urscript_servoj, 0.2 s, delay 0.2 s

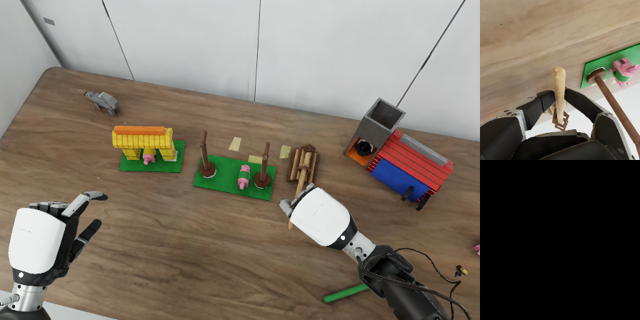R joints -29 -39 52 11 -78 -7 -30, 466 -99 43, 64 24 -73, 7 93 36, 8, tips -6 141 175, -4 169 169, -12 129 110, -34 125 105, -51 127 109. L joints 24 21 4 -42 63 4 1, 329 257 158, 66 -37 -66, 65 -17 74, 44, tips 55 123 171, 51 189 164, 41 132 105, 62 129 97, 78 128 96. Camera 169 -42 764, 46 10 -88, 22 -98 0
servoj([-0.5057, -0.6819, 0.9137, 0.1855, -1.3694, -0.1168, -0.5235]) # right
rq_move(234) # right
set_thumb([-0.006, 0.141, 0.175]) # right
set_index([-0.004, 0.169, 0.169]) # right
set_middle([-0.012, 0.129, 0.110]) # right
set_ring([-0.034, 0.125, 0.105]) # right
set_little([-0.051, 0.127, 0.109]) # right
servoj([0.4183, 0.3677, 0.0677, -0.7319, 1.1081, 0.0673, 0.0104]) # left
rq_move(144) # left
set_thumb([0.055, 0.123, 0.171]) # left
set_index([0.051, 0.189, 0.164]) # left
set_middle([0.041, 0.132, 0.105]) # left
set_ring([0.062, 0.129, 0.097]) # left
set_little([0.078, 0.128, 0.096]) # left

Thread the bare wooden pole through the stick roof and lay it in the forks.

servoj([-0.5223, -0.6916, 0.9121, 0.2351, -1.3175, -0.1747, -0.6050]) # right
rq_move(255) # right
set_index([-0.004, 0.170, 0.169]) # right
rq_move(129) # left
set_thumb([0.055, 0.124, 0.171]) # left
set_index([0.051, 0.188, 0.164]) # left
